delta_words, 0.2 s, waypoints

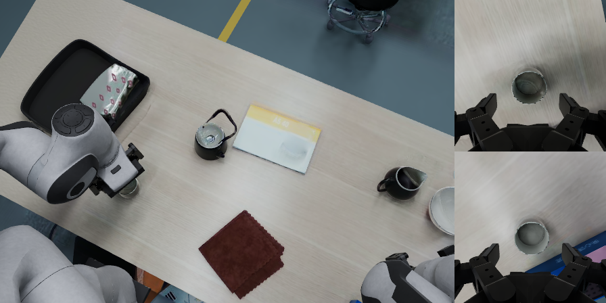R 390 937 35, 0 100 -1, 43 0 -90, 82. L -262 937 295, 0 100 0, -73 0 -68, 80. Camera 1024, 0 93 36, 100 0 0

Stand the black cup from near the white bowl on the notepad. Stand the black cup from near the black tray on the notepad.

R right 2 down 31 near 2 tipaway 0 L down 31 near 2 tipaway 0
